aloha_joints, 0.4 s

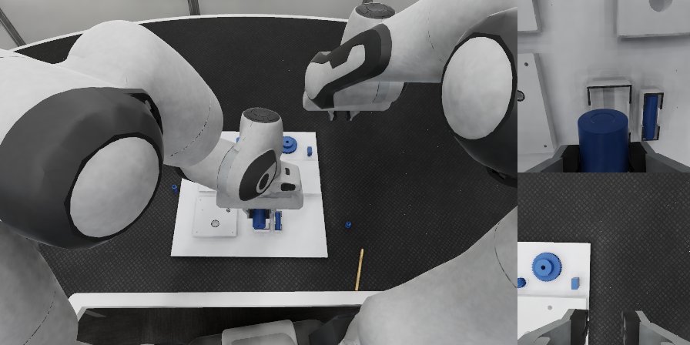R joints -3 8 0 -137 0 145 51, 501 -270 171, 0 0 -100, -15 -99 0, 25. L joints -20 19 -19 -141 -3 145 17, 313 -37 64, -28 5 -96, -16 -99 -1, 31. Camera -11 13 809, 51 -8 -86, -14 -99 0
[-0.350, 0.339, -0.332, -2.460, -0.045, 2.525, 0.304, 0.39, -0.048, 0.136, 0.007, -2.389, -0.002, 2.524, 0.896, 0.32]

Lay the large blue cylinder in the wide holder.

[-0.349, 0.386, -0.330, -2.421, -0.048, 2.522, 0.308, 0.26, -0.048, 0.136, 0.007, -2.389, -0.002, 2.524, 0.896, 0.34]
